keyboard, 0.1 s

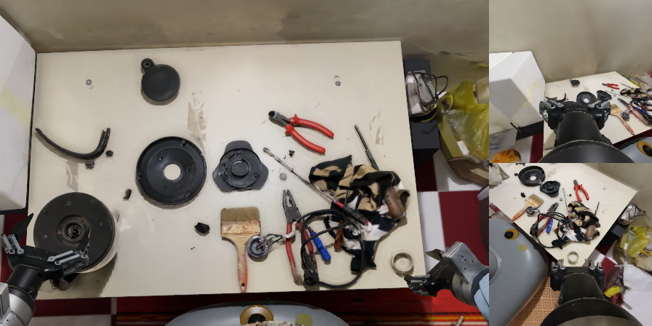R 355 1268 134, -23 94 27, 75 0 66, 68. L -319 1051 189, 18 57 80, 97 1 -23, 104. Camera 1343, 0 96 27, 100 0 0

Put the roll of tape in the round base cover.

R> f2 w1
